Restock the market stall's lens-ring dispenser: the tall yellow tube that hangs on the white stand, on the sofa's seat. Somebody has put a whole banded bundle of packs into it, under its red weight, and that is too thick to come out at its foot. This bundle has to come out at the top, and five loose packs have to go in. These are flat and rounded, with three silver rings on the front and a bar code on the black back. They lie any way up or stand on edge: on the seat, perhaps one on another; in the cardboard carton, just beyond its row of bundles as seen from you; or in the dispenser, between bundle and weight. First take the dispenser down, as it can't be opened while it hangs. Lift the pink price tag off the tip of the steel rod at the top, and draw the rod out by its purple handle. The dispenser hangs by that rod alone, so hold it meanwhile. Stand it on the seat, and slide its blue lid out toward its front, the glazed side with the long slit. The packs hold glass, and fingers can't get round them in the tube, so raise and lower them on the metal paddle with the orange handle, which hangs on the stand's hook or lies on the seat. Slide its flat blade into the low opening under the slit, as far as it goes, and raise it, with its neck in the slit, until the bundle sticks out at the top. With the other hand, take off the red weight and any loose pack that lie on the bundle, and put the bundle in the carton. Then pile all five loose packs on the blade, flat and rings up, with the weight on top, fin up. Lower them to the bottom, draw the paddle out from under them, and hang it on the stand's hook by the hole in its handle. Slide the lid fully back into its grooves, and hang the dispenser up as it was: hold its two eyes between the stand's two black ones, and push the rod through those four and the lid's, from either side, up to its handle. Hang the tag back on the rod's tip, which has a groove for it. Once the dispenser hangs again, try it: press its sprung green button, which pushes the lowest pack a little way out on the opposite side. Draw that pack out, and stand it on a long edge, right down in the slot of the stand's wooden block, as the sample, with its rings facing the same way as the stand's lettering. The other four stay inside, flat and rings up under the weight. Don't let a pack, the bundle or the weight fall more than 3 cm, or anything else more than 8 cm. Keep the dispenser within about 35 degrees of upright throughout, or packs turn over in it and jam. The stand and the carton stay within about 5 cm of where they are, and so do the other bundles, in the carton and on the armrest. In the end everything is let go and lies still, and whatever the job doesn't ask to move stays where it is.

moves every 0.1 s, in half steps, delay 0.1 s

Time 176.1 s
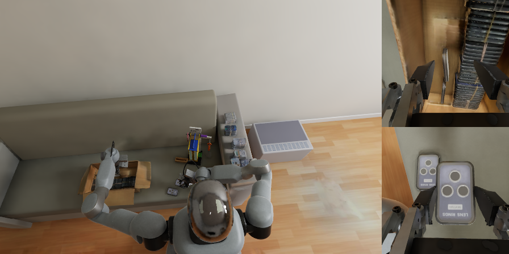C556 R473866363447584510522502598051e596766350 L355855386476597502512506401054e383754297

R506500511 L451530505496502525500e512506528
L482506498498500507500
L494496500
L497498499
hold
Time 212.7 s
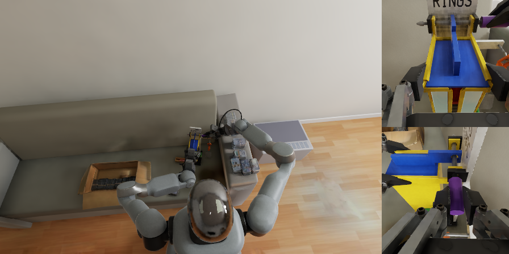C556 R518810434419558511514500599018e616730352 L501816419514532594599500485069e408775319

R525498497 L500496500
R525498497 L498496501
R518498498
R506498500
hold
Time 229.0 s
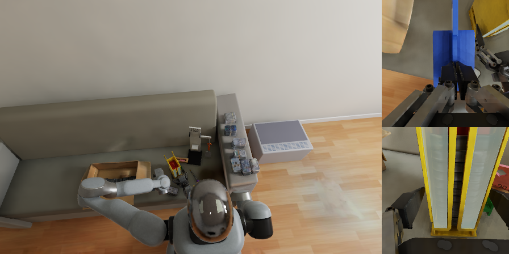C556 R466869389450522584586500551084e580799318 L443845358491594534596499526006e381727307

R557440447513470472500 L440588464498514501495
R568412475520460461500e647426547 L460598466496512501495e496538484
R560402483522450456500e643400554 L467602467497510503495e503546503
R560394491525450457500 L478598474498510501495
R560396489524450455500 L478594476498508501495
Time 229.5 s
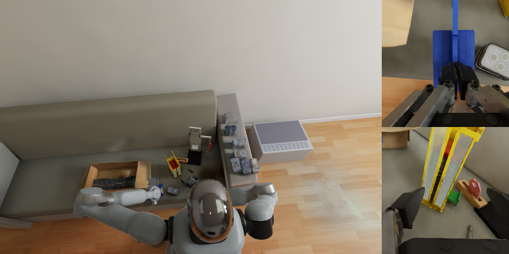C556 R483852381432532566553461575084e610781325 L434868350496594535599499514006e379734301

R558400485523448453500 L484576485
R562398488524448455500 L489562493
R561400493522448456500 L496544499
R558402496522448454500 L496532499
R541406506517444458500 L499516503
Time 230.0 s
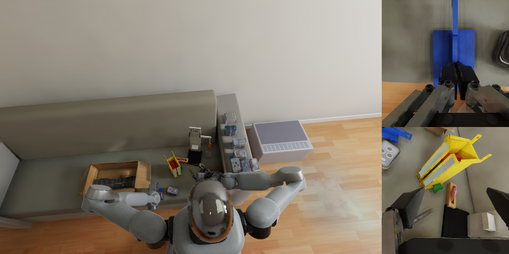C556 R499829378425555537490435576084e630747334 L432882348496594534599500513006e382741306

R526410512512440462500 L499506503e500510494
R521420533509440461500 L501502502500500500519e497506492
R521430546508442457500 L497502499499500503519
R532466582516456451460 L497502499499500503515
R546504609524466449460 L500502500500500500505
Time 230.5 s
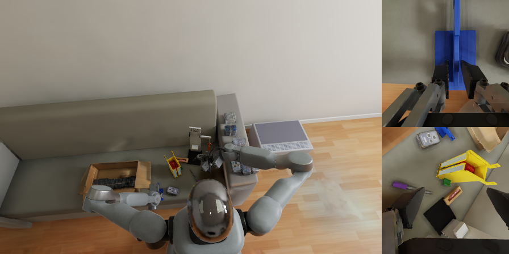C556 R506814384442582506431448549073e626725344 L432883349495594534599500513023e382742305

R556540607527476445470
R561556608531482446488
R562568588533484445500e427494546 L499464498
R561572580534486447500e426504542 L501426496500502500500
R556578565532486448500 L522418503499530498500
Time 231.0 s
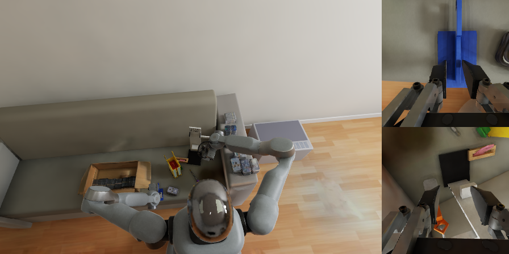C556 R520827409485596525405480523043e608718357 L431876349495594534599501513024e381739303

R559582564534486447500 L536430506496556499500
R535550532517492470500 L536446510496568501519
R516520503501498491500 L538458516496574501519e492472479
R506500506 L533468514494574502520e497478492
R503500503 L531468521496572501510
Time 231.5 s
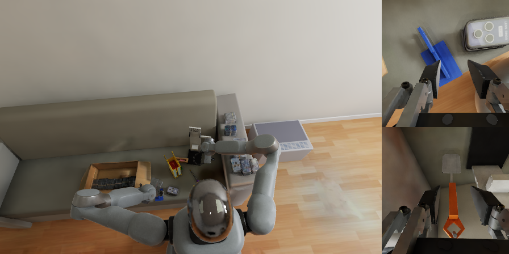C556 R527838416505592538401499515043e596720363 L442863350515595526587500451045e378728298

R503500503 L525478521498572501505
L524490515498574501500
L517502511500574500500
L516510513501574497500
L510518511501574497516
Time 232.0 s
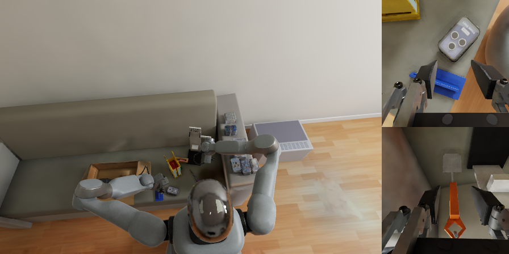C556 R528838417505592538401499515043e596720363 L450860353530595510534499406049e383722309

L511520513501574497516
L509522514501574497524
L509522514501574497516e541516560
L500516506500542500509e518516527
L498506507502508499500
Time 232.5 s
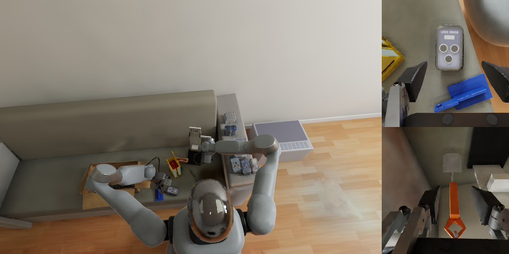C556 R528838417505592538401499515043e596720363 L454865356533594491473500404078e391721324

hold
hold
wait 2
R503512520504500499500 L511524496
R506524540506502500500 L523548492
R509530542 L526560490499502503500
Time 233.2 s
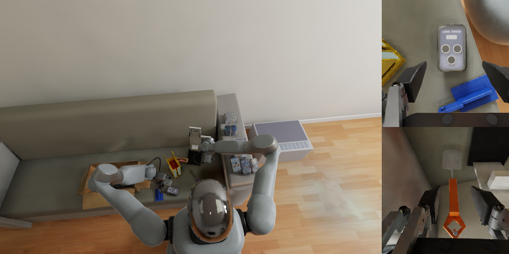C556 R528840421505591541401499515043e594721363 L456870355534594491473501404078e393725326

R512526538 L522558496
R508520533 L523554498
R506518530 L518552498498502501500
R504512516 L515538499
R501506504 L508526504e504526501
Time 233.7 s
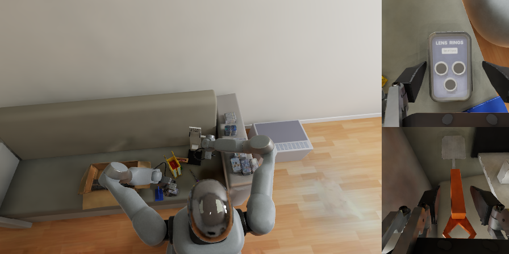C556 R530844429506591541401499516043e592725364 L461883353533594489471499404078e399734332

R499504496500500500460 L504512505e498516494
R499504496500500500460 L499504503
R499504496500500500470 L495500504
R501504496500500500487 L497500503
R501504497500500500487 L497500503
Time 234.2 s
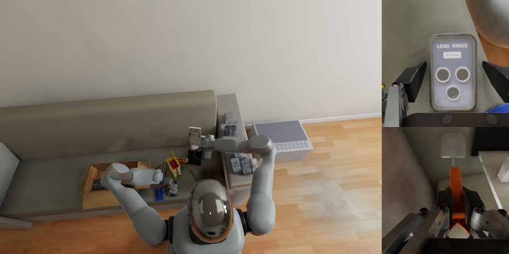C556 R529844429506591542401499516014e592725364 L462884353533594489471499404078e400737332

R501504497500500500487
R501504497 L499500503503500501467
R501502497 L501500502503500501467
R501502497 L503498497500500500477
R501502497 L500500500500500500494
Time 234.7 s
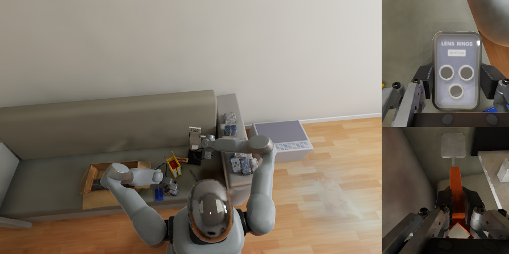C556 R529844429506591542401499516014e592725364 L462884354532594490471500404052e400737332

L500500500500500500494
L500500500500500500494
L500500500500500500504
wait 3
R501492496 L500500500500500500525
R501484491 L500500500500500500525
R496476478 L500500500500500500518
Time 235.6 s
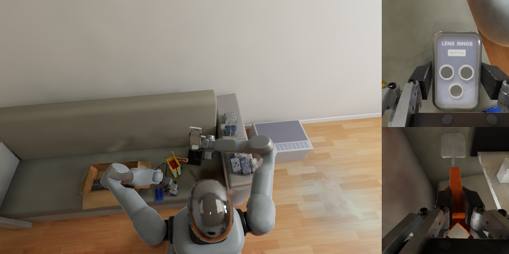C556 R530843427506591541401499515014e593724364 L462884354532594490471500404072e400737332

R494472470 L500500500500500500505
R490472465
R488472466
R489478487 L488464502
R491484503 L477430506
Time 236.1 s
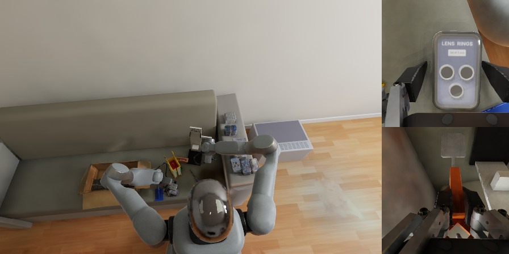C556 R529840418506591540401500515014e595721363 L461882353532594490471499404076e398735330

R494486513 L471414513
R494486513 L474416505
R494488513 L485452501
R494488513 L499486498e489498487
R495490510 L500502494e493508492
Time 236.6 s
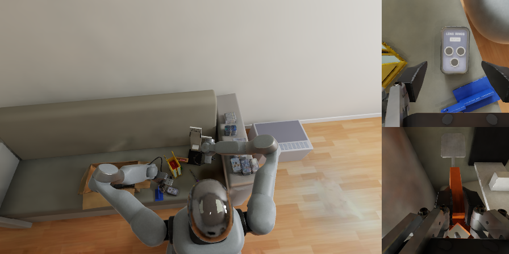C556 R529839419506591541401500516014e595721363 L456867356532594490471500404076e392724325

R496494506 L501500497
R497496503
hold
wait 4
R489470470495502504490 L497450516497492497500
R481442441491504510490 L495400532492486495500
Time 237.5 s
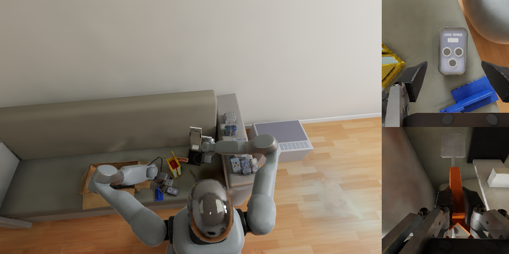C556 R528837417506592540401499517014e597720362 L455863355533594488473497404076e390723321

R451440413474512527490 L496374553495484491500
R432454390459520538490 L498376548495484491500e471462451
R426456391456522544490 L497380546497478492500e471474443
R427460388454522544490 L507380553501472491500
R429458409453526545490 L514384557507458489500
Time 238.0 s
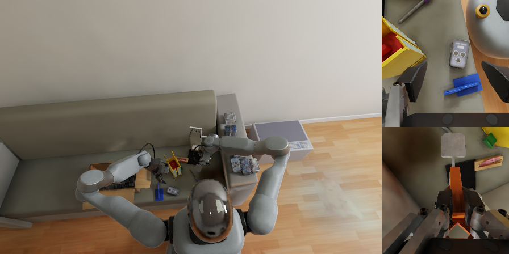C556 R512823391479597508410477538014e608720357 L454832367542590492493494400076e383714309

R427454429451528546490 L519386559512448487500
R439456454451534546490 L522396556513444489482
R448462468452538543490 L527404556514442491482
R476498451458548537490 L507432572506452494488e495506485
R495528427462554529490 L484458585497462497500e510496528
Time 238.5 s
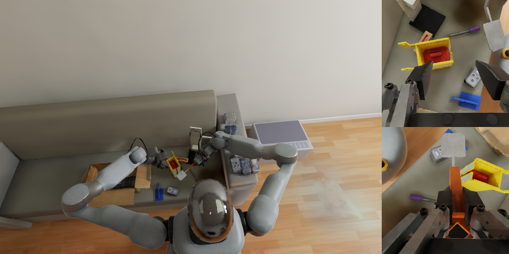C556 R496813378439578485443469576014e620731348 L458807383546586522542501409059e378712296

R519558393461558523490 L478482563496476501500
R523566383465562521490 L490494525501492502500
R520574386467562514490
R510574394467562510490 Le506480504
R492568420473564501490 Le506474506
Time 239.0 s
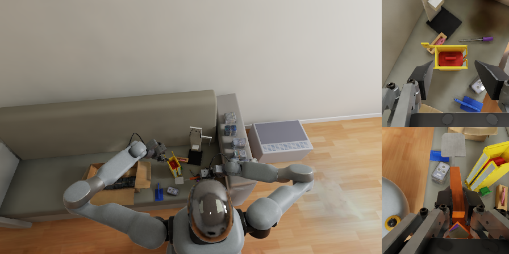C556 R500829357424564507501490599014e634747329 L455805391543586526552500414059e379711299

R485572442475564494490
R466562459478560491490
R461562476480560486490
R452558490484558485490 Le508474505
R452560496483560483490 Le509468507
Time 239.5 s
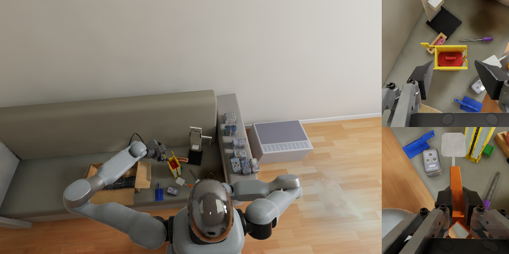C556 R495847351446576536558503582014e623769325 L456805391543586526552500414059e380708299

R453564504482560481490
R453566506482558481490
R464566517490538489490e396556502
R473568525496518495490e440518516 Le509474507
R497544522500506494490 Le509476507
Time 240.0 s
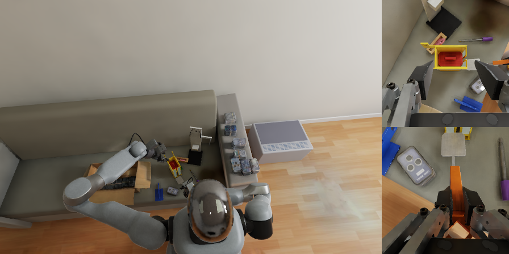C556 R484863355473585544585501552014e597791324 L456805391543586526552500414059e381705300

R499516504 L496500499
hold
R499502496
R499502496
R501502496
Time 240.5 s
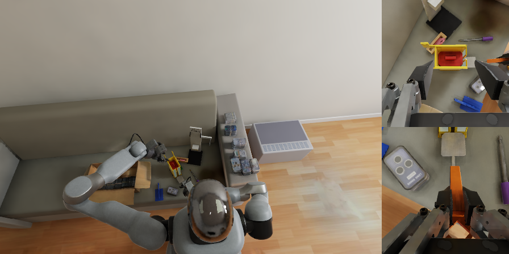C556 R484865356474586544586500551014e594792326 L455805391543587526552500414059e382703301

R501502496
hold
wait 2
R498512501
R495524504498500501490
R495528510
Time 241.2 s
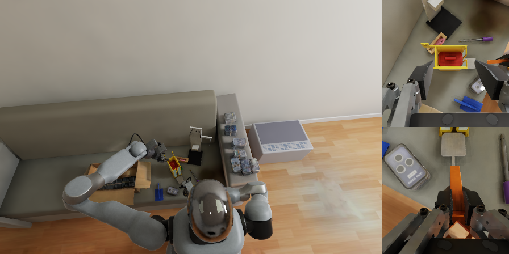C556 R484867356473586543585501552014e594792326 L455805391543587526552500414059e382703301

R496524512503502501490
R492518514506502504490
R491516512508500504490
R491514516508500504490
R489512517506500504490
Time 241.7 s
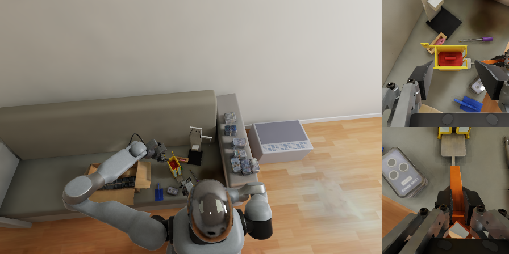C556 R482872360471583547586501552014e593792325 L455805391543587526552500414059e382703301

R488512519508500504490
R487512522508500505490
R485512524506502504490
R487510528507502502490
R481506530508500504490
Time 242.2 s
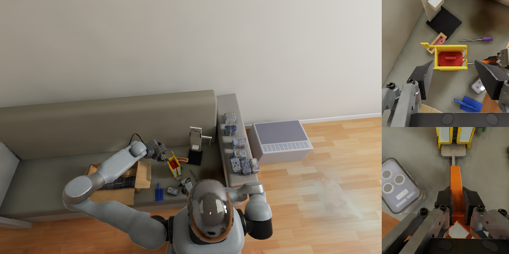C556 R478874366468579553586501551014e590793326 L455805391543587526552500414059e382703301

R484508531506500504490
R486508531506500504490
R485506529507500502490
R489506523504502501490
R490504519503500503490
